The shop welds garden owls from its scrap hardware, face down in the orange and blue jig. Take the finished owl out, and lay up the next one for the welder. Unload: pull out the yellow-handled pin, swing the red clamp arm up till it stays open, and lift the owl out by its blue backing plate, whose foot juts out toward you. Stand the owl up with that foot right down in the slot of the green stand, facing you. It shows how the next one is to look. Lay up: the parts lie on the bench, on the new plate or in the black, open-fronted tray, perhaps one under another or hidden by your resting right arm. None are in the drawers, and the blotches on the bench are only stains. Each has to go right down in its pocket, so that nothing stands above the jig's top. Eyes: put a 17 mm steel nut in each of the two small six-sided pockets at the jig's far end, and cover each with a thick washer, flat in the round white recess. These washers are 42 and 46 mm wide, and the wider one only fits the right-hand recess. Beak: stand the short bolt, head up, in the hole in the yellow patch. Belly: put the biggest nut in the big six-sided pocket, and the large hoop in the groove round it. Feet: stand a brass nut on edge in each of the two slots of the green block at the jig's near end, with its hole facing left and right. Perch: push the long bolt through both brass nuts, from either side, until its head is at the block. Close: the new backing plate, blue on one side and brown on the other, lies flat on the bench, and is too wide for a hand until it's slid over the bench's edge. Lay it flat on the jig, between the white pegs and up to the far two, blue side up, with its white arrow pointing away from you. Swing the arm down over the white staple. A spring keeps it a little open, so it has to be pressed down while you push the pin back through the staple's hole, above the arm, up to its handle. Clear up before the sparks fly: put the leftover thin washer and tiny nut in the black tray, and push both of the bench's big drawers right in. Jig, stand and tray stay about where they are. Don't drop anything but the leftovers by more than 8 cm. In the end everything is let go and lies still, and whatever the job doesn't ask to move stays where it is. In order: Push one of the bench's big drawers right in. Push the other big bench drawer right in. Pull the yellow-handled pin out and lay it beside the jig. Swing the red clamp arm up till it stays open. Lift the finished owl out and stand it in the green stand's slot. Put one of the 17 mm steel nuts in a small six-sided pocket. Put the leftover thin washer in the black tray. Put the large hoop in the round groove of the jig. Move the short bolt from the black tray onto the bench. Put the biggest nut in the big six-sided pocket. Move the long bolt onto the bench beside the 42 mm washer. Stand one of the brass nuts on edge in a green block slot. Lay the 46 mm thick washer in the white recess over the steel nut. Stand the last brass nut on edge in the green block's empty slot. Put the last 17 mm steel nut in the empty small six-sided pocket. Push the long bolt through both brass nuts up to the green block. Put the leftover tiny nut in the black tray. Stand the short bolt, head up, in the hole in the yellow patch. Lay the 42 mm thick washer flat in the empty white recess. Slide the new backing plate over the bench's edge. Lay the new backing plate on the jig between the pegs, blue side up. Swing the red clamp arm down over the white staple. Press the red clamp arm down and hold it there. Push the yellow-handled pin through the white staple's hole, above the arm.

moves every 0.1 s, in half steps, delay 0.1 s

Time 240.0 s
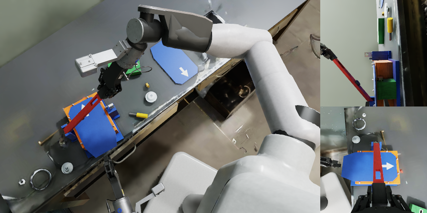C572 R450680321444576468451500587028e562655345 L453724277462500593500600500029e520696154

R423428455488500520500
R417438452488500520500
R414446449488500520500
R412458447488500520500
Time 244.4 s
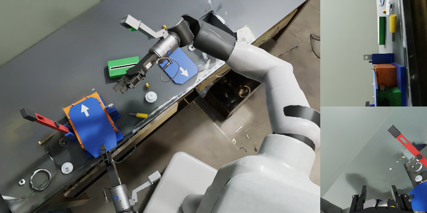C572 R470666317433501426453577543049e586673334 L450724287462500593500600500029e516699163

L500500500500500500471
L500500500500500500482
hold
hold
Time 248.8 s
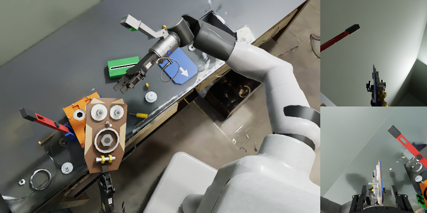C572 R470666317433500426453577543049e586673334 L459687267495450587548423458004e513695152

L501496496
L499496496
L497496497
L497496497
L497498497
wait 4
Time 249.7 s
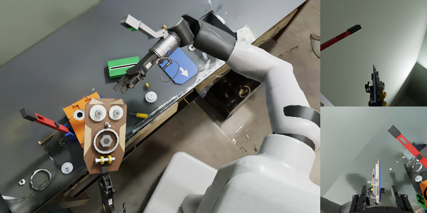C572 R470666317433500426453577543049e586674333 L459687267495450586548423458004e513694151

hold
R485502484500500500476
R469504469497500500476
R464502457496498501485
R465502459
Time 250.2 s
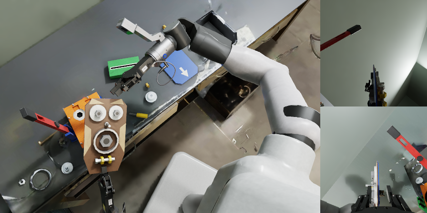C572 R465666313433500426453577542027e583675333 L459686267495450586548423458004e513694151

R472500463e484502501
R476498467e489496506
R489502483
R496500493
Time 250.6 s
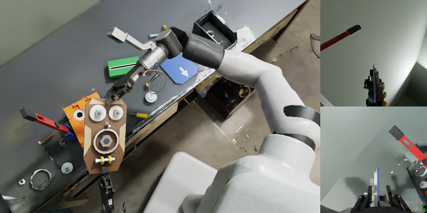C572 R460666308433499426452577542027e580677332 L459686267495450586548423458004e513694151

hold
hold
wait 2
R501500499500500500473
R501500499500500500473
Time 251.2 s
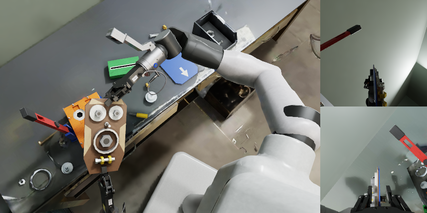C572 R460666307433499425452577542016e580677332 L459686267495450586548423458004e513694151

R500500500500500500485
hold
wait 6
L500500500500500500527
L500500500500500500527
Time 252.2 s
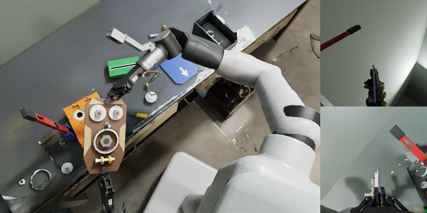C572 R460667307433499426452577542004e580677332 L459686267495450586548423458008e513694151

L500500500500500500520
L501500501500500500505
hold
hold
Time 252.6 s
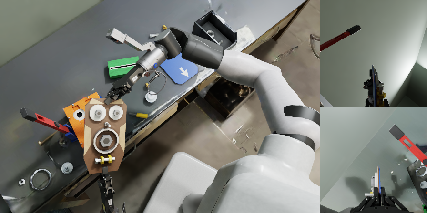C572 R460667307433499426452577542004e580677332 L459686267495450586548423458029e514694150

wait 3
L502514479
L503528455
L495542441490500501500
L491544439480498503500
R501492521510504496497e511470523 L470544443465496507500
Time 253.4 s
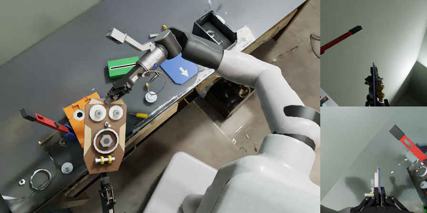C572 R460666307433499426452577542004e580675333 L459693257495455589549421462029e513690144

R502484542521508493497e514452534 L450546451452496508500
R502474579543514492497 L423542461440496511500
R503468603554516492497 L408544469435494513500
R501462624561520494497 L396540482433492518500
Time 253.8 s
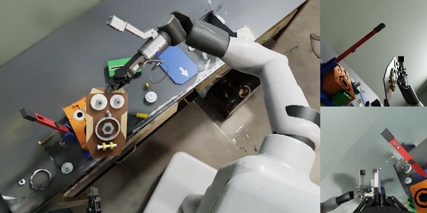C572 R461663321428521434461567563004e582665339 L444704249493495600554416500029e507682134

R500468632562520495497 L388538492435490516500e439484501
R500484632564516494497e502422531 L381534504436488518500e433502526
R500494632562516492497e497432525 L375534513439486520500
R501510624562514489497 L372532521440486525500
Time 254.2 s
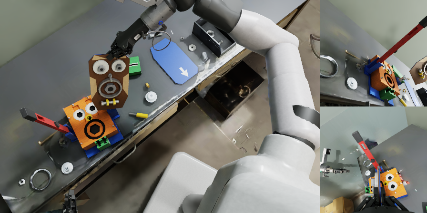C572 R461661347424551460473533591004e582652346 L421715248481542589561434544029e493679137

R503522615558510488497 L371534525440486525500
R500536586548508486497 L371526528443486528500
R501542566538508488497 L371520528443488530500
R500550537526504492497 L389514524452492528500
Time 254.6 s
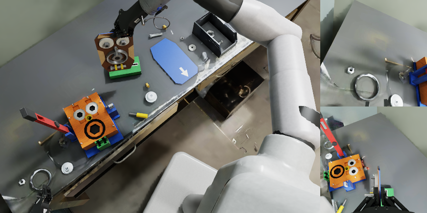C572 R462669366428568486481500598004e581646347 L394725251461571559563474573029e477681153

R500552517514502495497 L406508522460494522500
R501550507507502496497 L432508511470496515500
R500544506 L453502509480498511500
R500524503 L475500503489498506500
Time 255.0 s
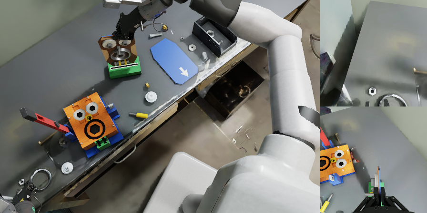C572 R461677368430571491482494598004e581647347 L380727253450577541563499578029e468679166

R500510503 L494500503
R500502506
R500502506
R500500506
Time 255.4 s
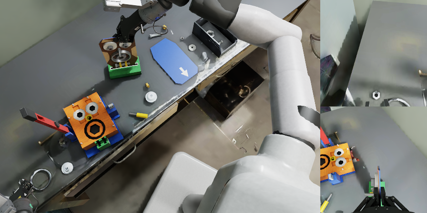C572 R461679368430571491482495598004e581648347 L379726254450577539562501578029e467679168

R500500506
R500500506
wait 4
R499504501
R499508501
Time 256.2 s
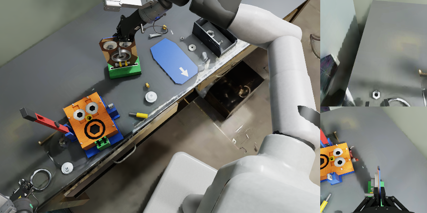C572 R461679369430571491482494598004e581648347 L379727253450577539562501578029e467679168

R499512501
R500510500
R501510499
R501510499
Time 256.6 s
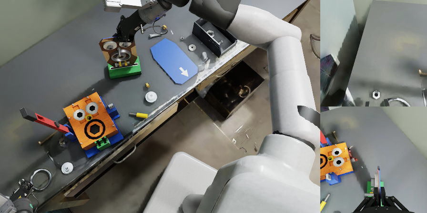C572 R461680369430571492482494598004e581648347 L379727253450577539562501578029e467679168

R501508499
R500508500
R500508500
R501510499
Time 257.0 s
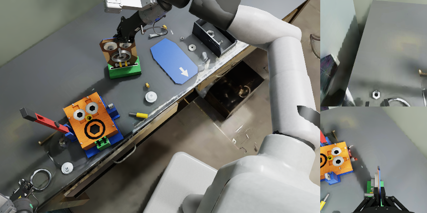C572 R461681369430571492482494598004e582649347 L379727253450577539562501578029e467679168

R500514497
R500500500
R500500500500500500497
hold
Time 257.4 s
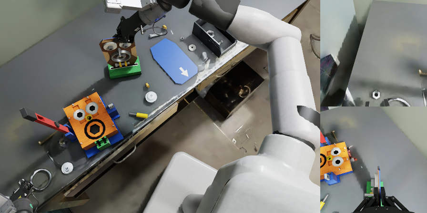C572 R461681370429570492482494598004e582649347 L379727253450577539562501578029e467679168

hold
hold
hold
R501496496 L494512506494502491500
R501490496 L490522510487504484500
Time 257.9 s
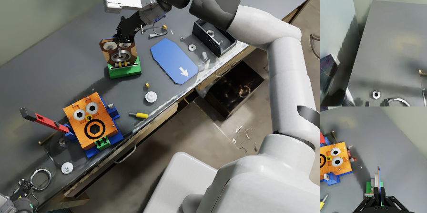C572 R461681369429570492482494598004e582649347 L379728254452579538563500578029e465677171

R503488494 L483524514487504484500
R503486492499500499497 L481524515487504484500
R501490496 L483526511492502491500
R499494499 L481520513
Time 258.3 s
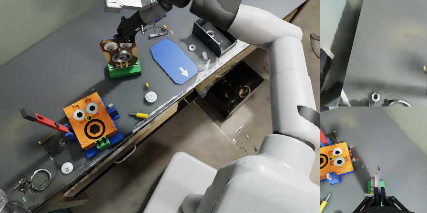C572 R462679369430571491482494598004e582648347 L376733256461586533565500576029e460673178

L487524510e487482518
L490522510e486482517
L490510501
L497504500
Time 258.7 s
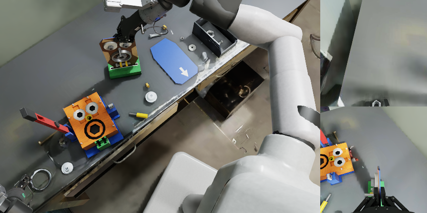C572 R462679369430571492482494598004e582648347 L374737258461586532565501576029e458670182

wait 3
R499504501
R499508501
R500508503
R500508503
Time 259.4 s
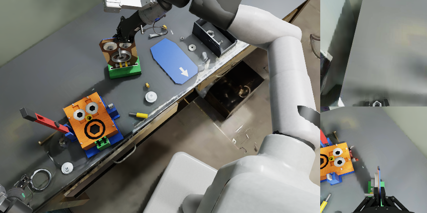C572 R461680368430571491482494598004e582648347 L374737258461586532565501576029e458670182

R500508503
R500508500
R501508501
R500508500
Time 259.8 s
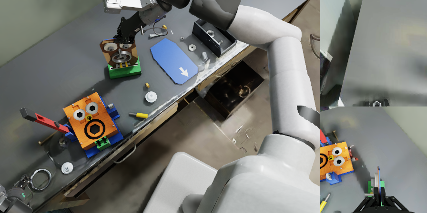C572 R461681369430571491482494598004e582649347 L374737258461586532565501576029e458670182

R500500500
hold
hold
hold
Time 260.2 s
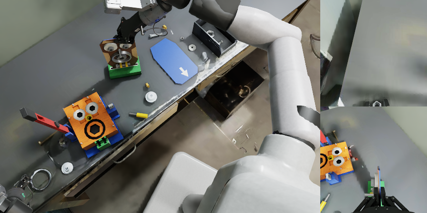C572 R461681369430571491482494598004e582648347 L374737258461586532565501576029e458670182

hold
R500492500 L500500500499500499471
R499482501 L500500500499500499471
R499484501 L499496501500500500482
R499494501 L500498500500500500484
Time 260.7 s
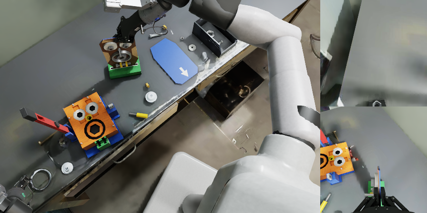C572 R461679369430571491482494598004e581648347 L374738258462587532565501576016e457670182

L500480500500500500484
L499462499500500500484
L503448503500508500490
L511442506500516500490
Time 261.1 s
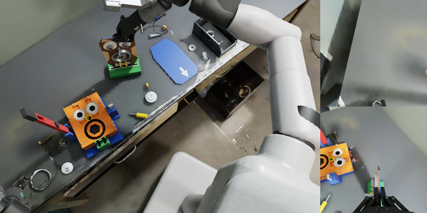C572 R461679369430571491482494598004e581648347 L375732259464587533567500574016e457668180

L539440517499526504490
L566440528499534504490
L597446542501538507490e496480448
L607450547503536511490e501486449
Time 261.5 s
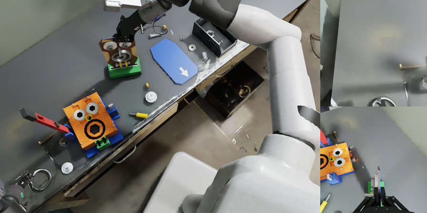C572 R461679369430571491482494598004e581648347 L388720264470586541581501558016e456666173

L612458558505534514490
L614466565508532514490
L614478576508530511490
L605482585508526511490
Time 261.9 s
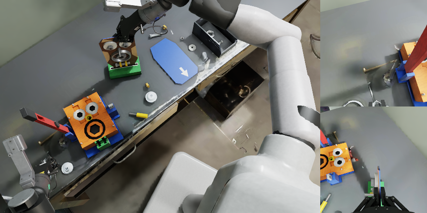C572 R461679369430571491482494598004e581648347 L410712277472581552592508539017e457666170

L598488600507524507490
L591492610504524504490
L572496620499524501490e483484595
L558500625496524499490e480464611
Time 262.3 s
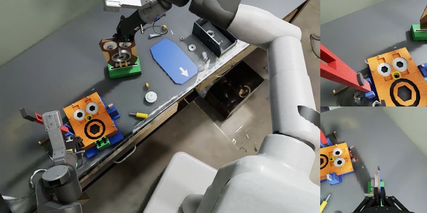C572 R461679369430571491482494598004e581648347 L429711299479578558597509523017e456667182

L537504618492524494490
L526510609486522491490
L505514582485516493490
L499514562487514493490
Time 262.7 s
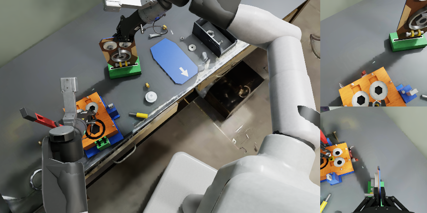C572 R461679369430571491482494598004e581648347 L436714321495584554600503506016e455658204

L491528534489510494490
L491536517492506497490
L493540504
L496538499
